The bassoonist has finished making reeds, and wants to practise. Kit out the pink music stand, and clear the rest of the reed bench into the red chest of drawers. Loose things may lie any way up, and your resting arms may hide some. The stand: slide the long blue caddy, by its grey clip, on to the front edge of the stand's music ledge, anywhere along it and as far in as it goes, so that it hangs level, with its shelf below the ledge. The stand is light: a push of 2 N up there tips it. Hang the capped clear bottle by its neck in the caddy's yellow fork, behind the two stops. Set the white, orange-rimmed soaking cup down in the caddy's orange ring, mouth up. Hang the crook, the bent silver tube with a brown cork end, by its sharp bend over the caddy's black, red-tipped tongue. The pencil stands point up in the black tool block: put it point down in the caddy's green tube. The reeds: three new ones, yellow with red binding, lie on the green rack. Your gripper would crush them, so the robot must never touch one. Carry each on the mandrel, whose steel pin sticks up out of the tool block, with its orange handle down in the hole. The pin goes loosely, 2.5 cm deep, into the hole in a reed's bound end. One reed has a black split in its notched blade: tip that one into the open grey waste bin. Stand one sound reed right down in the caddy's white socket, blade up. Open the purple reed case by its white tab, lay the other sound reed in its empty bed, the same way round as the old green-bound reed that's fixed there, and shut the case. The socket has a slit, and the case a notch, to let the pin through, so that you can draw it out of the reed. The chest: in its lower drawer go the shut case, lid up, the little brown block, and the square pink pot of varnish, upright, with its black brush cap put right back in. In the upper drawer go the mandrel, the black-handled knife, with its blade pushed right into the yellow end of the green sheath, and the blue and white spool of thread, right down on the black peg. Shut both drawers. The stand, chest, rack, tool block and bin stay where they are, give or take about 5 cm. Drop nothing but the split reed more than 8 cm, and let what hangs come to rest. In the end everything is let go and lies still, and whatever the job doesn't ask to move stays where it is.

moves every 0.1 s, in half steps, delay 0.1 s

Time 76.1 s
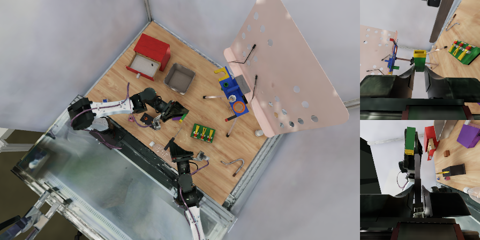C581 R492706257485511598494599488019 L510707286582501443484597480025

R492500498505498506490 L514520494506504493490
R492500498505496506490 L512524493506504495490
R490498497505496506490 L512524493506504495490
R490500497505496506490 L512524493506504495490
R492500498505498506490 L512522495506504495490
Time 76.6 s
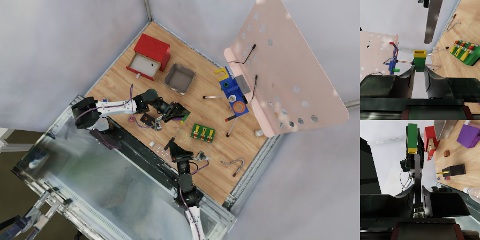C581 R492706257485511598494599488019 L512709285581500441488598483025

R492500498505496506490 L507518496
R490498497505496506490 L505514497
R490500497505496506490 L504510499
R492500498505498506490 L504510499
R492500498505498506490 L504512499
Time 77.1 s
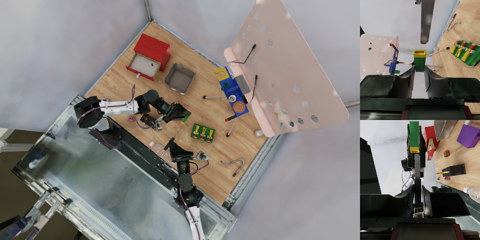C581 R492706257485511598494599488019 L512710284580499439490598486025

R490500497505496506490 L504514499
R490500497505496506490 L504514499
R490500497505496506490 L504514499
R490500497505496506490 L504514499
R490498497505496506490 L504514499
R492498498505496506490 L504514501
R494494498505498504490 L504510501
